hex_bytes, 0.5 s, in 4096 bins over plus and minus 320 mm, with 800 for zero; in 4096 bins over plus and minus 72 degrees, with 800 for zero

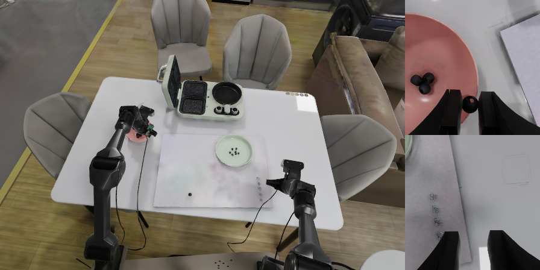R 346 884 371, 9 88 47, 98 0 -20, 23. L -241 949 646, 12 97 21, 89 -1 -46, 13. Camera 1029, 2 83 56, 100 -3 0

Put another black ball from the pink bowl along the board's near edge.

800800800800800800BD8710B607FE77C7B5A4DE02
